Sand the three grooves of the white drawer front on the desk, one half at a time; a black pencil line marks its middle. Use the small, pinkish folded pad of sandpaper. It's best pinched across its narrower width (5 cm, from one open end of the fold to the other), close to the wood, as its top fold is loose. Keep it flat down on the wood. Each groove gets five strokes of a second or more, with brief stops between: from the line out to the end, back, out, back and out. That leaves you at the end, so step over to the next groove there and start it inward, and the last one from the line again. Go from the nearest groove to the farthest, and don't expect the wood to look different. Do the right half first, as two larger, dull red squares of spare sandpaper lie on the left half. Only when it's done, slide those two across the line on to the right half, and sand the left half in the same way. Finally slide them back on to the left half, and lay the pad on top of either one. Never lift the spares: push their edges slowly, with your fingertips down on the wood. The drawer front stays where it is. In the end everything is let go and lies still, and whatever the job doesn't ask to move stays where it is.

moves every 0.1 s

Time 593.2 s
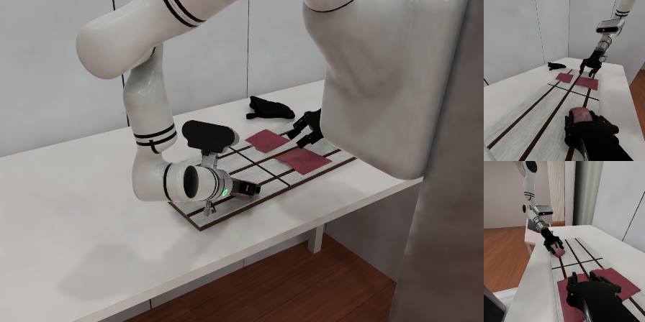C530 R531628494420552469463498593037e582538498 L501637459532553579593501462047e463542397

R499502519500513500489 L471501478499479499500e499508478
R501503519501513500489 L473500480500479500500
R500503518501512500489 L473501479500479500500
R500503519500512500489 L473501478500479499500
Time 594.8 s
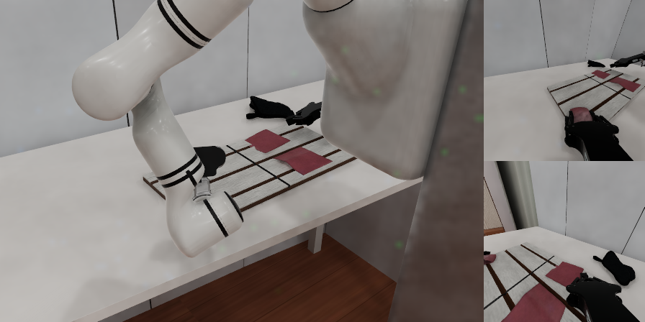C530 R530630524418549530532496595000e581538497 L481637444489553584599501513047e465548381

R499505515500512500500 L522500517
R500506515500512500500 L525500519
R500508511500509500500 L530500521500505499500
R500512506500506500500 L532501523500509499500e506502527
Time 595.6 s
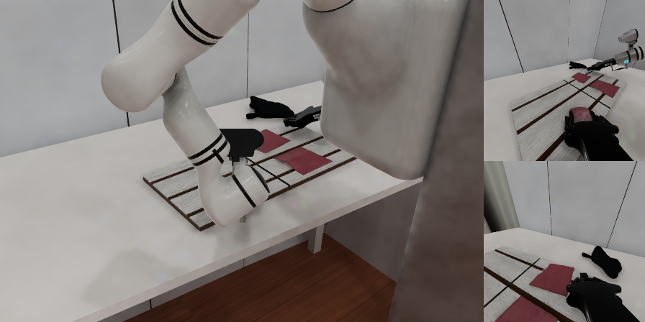C530 R529634531425548545549496587000e581542494 L503637460505553585600500495048e470550396

L530500524500510500500
L530501524500510500500e510496528
R501502498 L530500523500510500500e511495528
R501502499 L526500519500509500500
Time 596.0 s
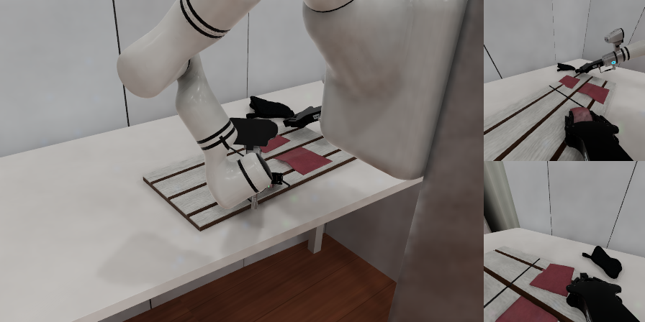C530 R529635530425548545549496587000e581542494 L515637469516553584598500481048e473549405

L521501514500507500500
L510500508500504501500
L504500503
hold
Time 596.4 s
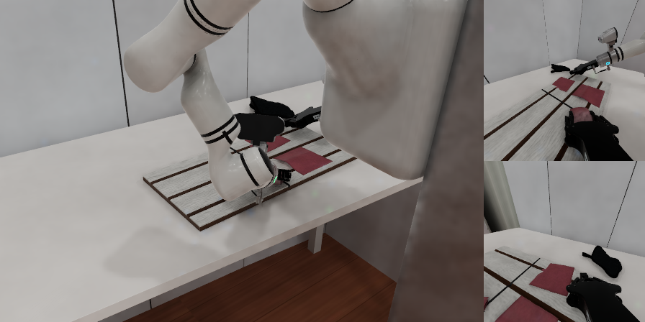C530 R529635530425548545549496587000e581542494 L519637472520553583597500476048e475548408

hold
L489501492499496500500
L479501483499492500500
L471501478500490500500
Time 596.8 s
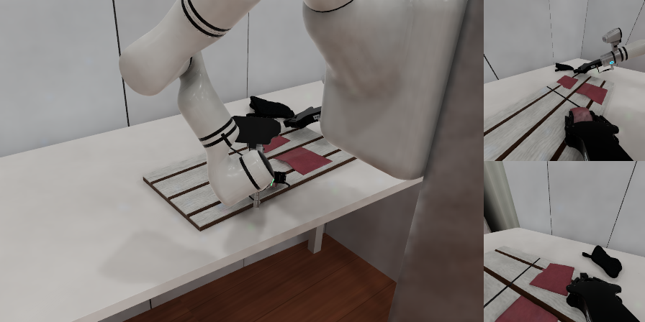C530 R529635530425548545549496587000e581542494 L514637468514553584599500483048e473549405

L469500476500490500500
L469500476500490500500
L469501476500490500500
L469500476500490500500
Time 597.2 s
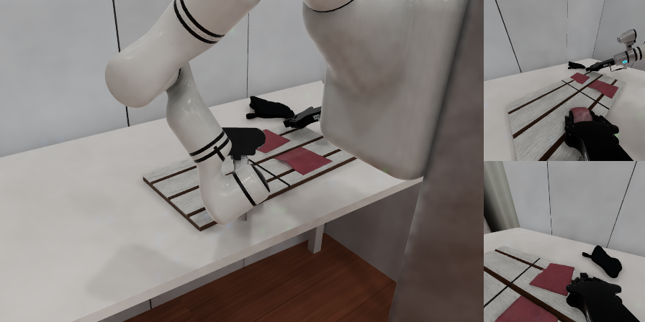C530 R529635530425548545549496587000e581542494 L502637459503553585600500497048e470550397

L469500476500490500500e496502487
L470500476500490500500e497501489
L469500477500490500500
L469501476500491500500
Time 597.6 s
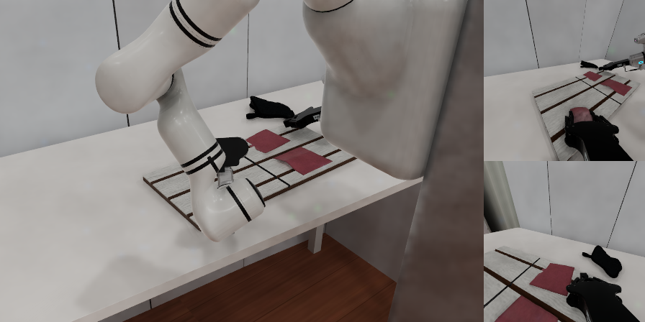C530 R529635530425548545549496587000e581542494 L491637451493553585600499509048e469551392

L469500476500495501500
L469500476
L473500481
L478500486e495495497
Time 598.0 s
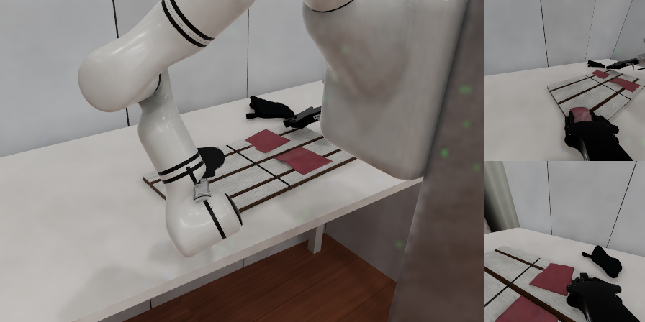C530 R529635530425548545549496587000e581542494 L480637442489553584599499513048e466549387

L489500492e498498501
L494500498
L498500500
hold
L509500508
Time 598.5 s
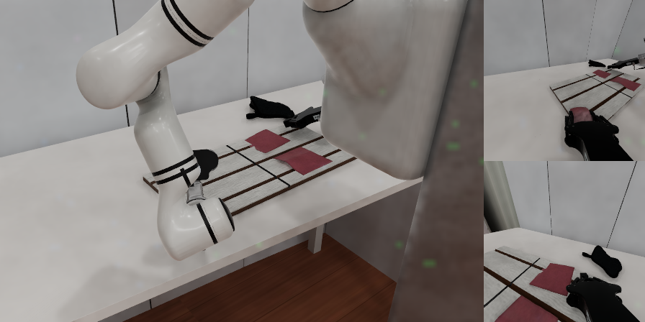C530 R529635530425548545549496587000e581542494 L478637441489553584599500513048e466549387

L519500516
L529500521500502499500
L531500522500504499500
L532500523500504499500
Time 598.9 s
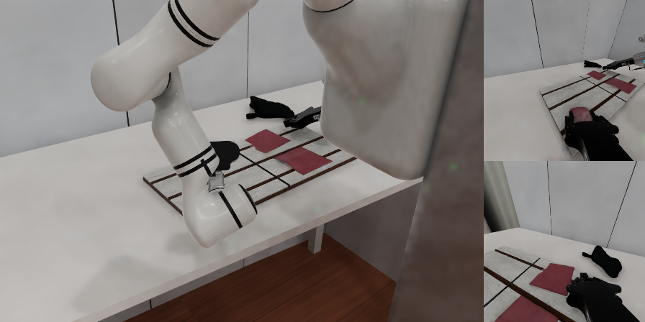C530 R529635530425548545549496587000e581542494 L488637449491553585599501510048e469550392

L532500524500507499500
L533500523500509499500e510499527
L531500523500510500500e510498528
L533500524500510499500
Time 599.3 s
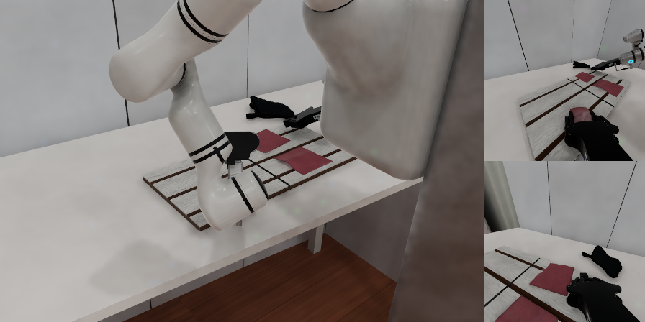C530 R529635530425548545549496587000e581542494 L500637458501553585600500499048e473550401

L532500524500511499500
L531500524500511500500
L531500524500510500500
L531500523500510500500
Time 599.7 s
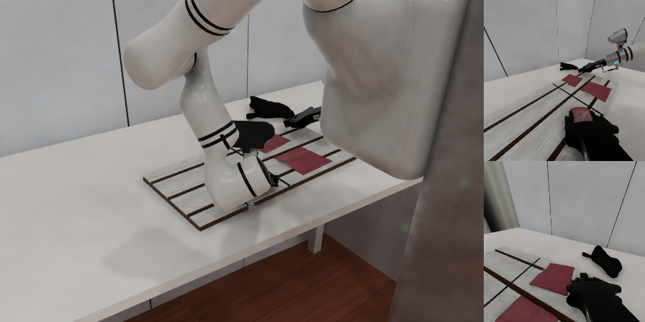C530 R529635530425548545549496587000e581542494 L512637467513553584599500484048e476549409

L525500518500509500500
L520500514500507500500
L511500508500503500500
L505500503
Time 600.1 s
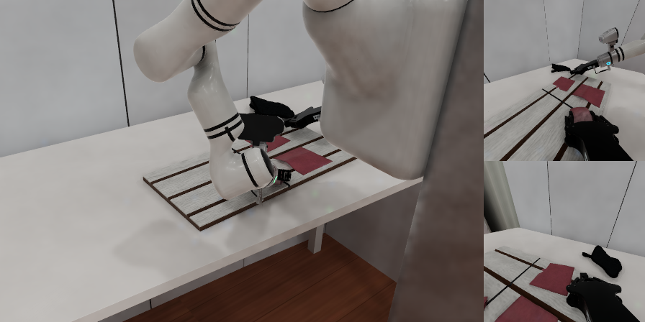C530 R529635530425548545549496587000e581542494 L518637472520553583597500477048e478547413

hold
hold
L490500492500497500500
L479500484500493500500
L471501477500491500500
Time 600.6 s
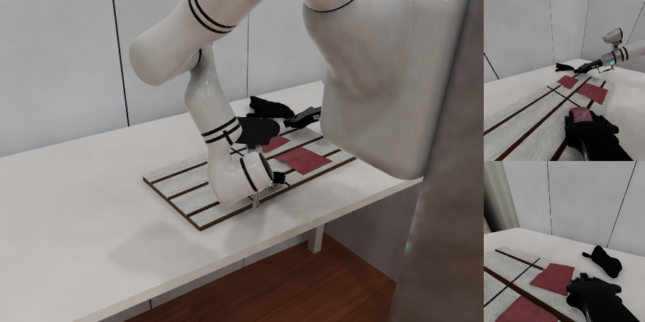C530 R529635530425548545549496587000e581542494 L513637468515553584599500483048e477548410

L470500476500490500500
L470500476500489500500
L470500476499490500500
L470500475499490500500
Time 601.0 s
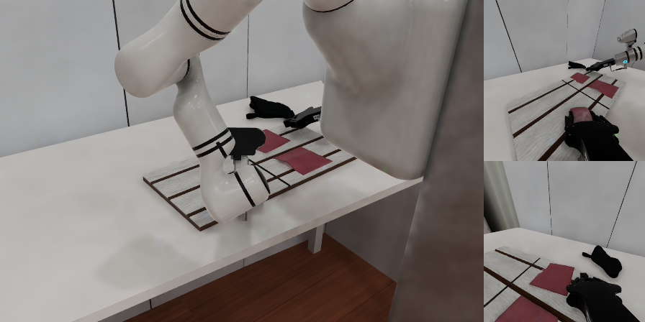C530 R529635530425548545549496587000e581542494 L501637459503553585600500497048e473550403

L469500476500490500500
L470500476500490500500
L470500476500491500500
L472500477500492500500
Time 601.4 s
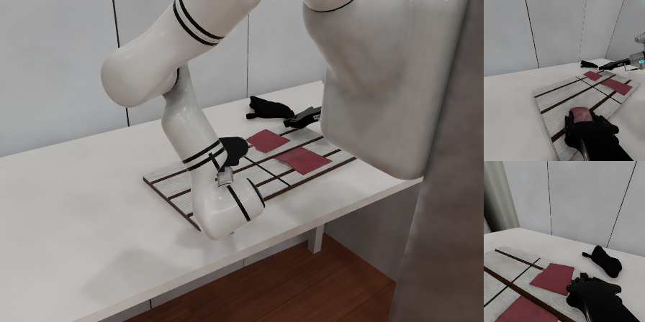C530 R529635530425548545549496587000e581542494 L490637450492553584599500510048e470551396

L481500485500495501500
L484500488e498499497
L485500488e497498498
L484499490
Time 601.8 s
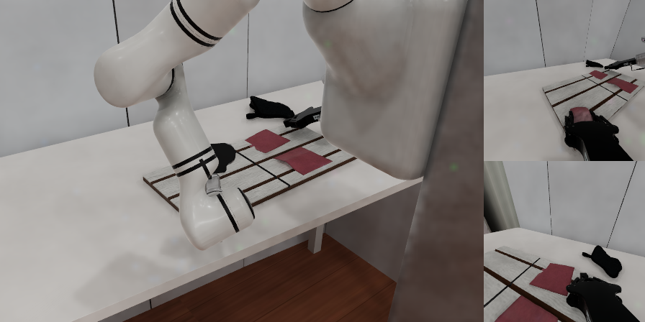C530 R529635530425548545549496587000e581542494 L484637445489553584599500513048e469550393

L487499491
L490500493
L492500494
L493500495
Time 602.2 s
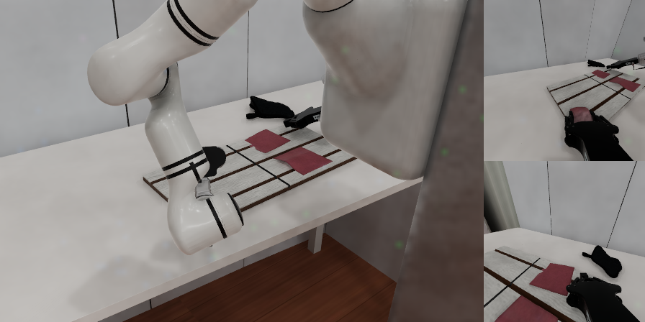C530 R529635530425548545549496587000e581542494 L480637443489553584599500513048e468550392

L494500495
L494500495
L494500495
L494500495
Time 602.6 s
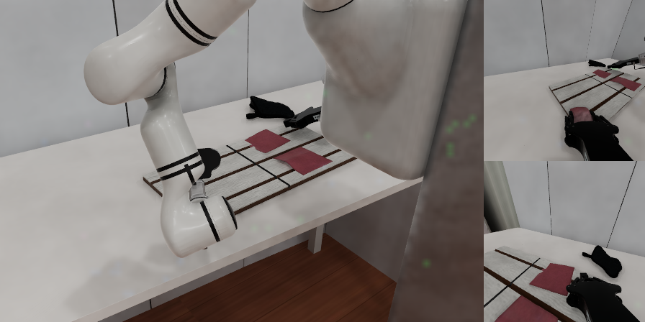C530 R529635530425548545549496587000e581542494 L478637441489553584599500513048e467549391

L496500497
L498499498
hold
hold
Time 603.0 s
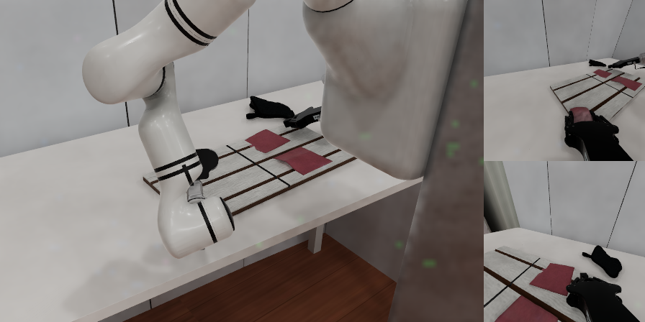C530 R529635530425548545549496587000e581542494 L477637441489553584599501513048e467549391

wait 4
L496498505
L492495510
L484495521
L478498527
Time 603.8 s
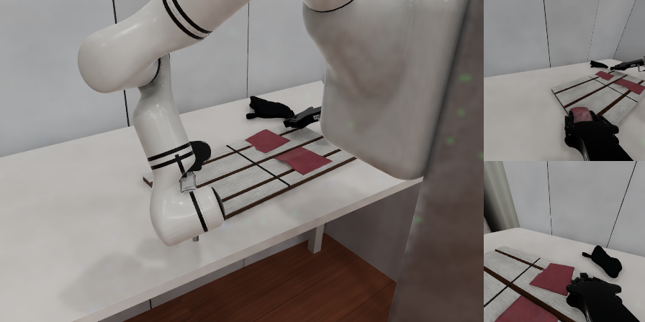C530 R529635530425548545549496587000e581542494 L474636446489553584599499513048e465546394

L475498529
L479500524
L484502519
L492504510
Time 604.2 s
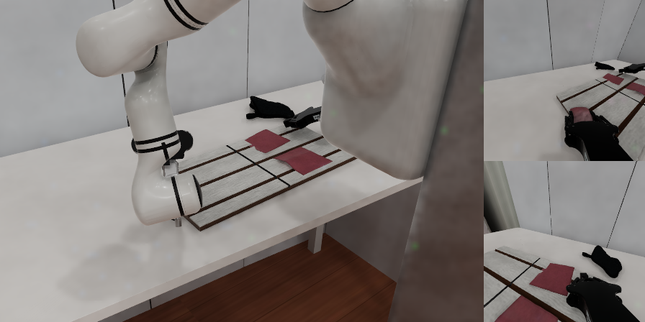C530 R529635530425548545549496587000e581542494 L466636454489553584599500513048e464543398

L497504505e505504505
L500504502e505503504
L500501503
L510500509
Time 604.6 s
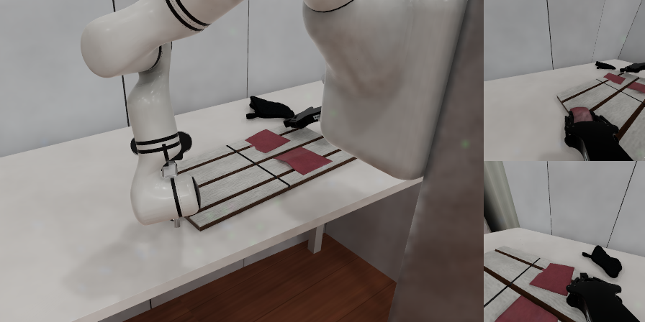C530 R529635530425548545549496587000e581542494 L466637455488553584599501513048e465544400

L520500517
L530500522
L531501523500501499500
L532501523
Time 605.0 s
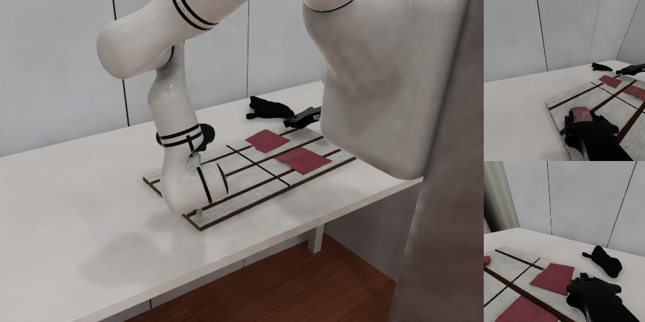C530 R529635530425548545549496587000e581542494 L477637464489553584599501513048e469545405

L531501523500503499500
L532502523500504499500e517502522
L531501523500504500500e518501522
L532500524500504500500
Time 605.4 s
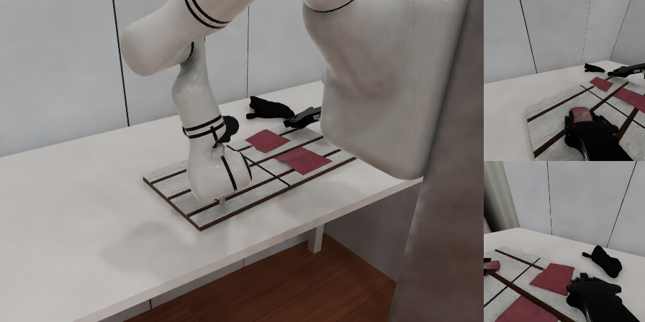C530 R529635530425548545549496587000e581542494 L489637473493553585600500508048e475546412

L532500524500503499500
L531501524500503499500
L531501523500504500500
L530501522500504500500
